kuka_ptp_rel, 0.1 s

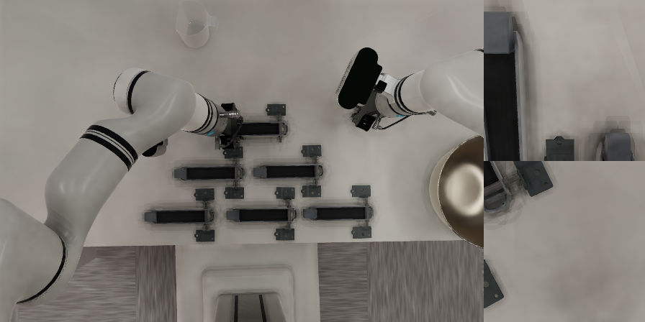R joints 61 96 -148 -31 -89 -57 -228, 415 -232 24, 5 4 -100, 91 -42 3, 18. L joints -69 -114 133 22 90 57 71, 382 25 21, 0 -31 -95, 100 0 0, 30. Camera 295 20 720, 3 0 -100, -2 -100 0

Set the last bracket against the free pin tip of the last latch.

R: PTP_REL {A1 0.08, A2 0.14, A3 0.07, A4 0.31, A5 0.08, A6 -0.03, A7 -0.19}
R: GRIP(17.7)
L: GRIP(0.0)
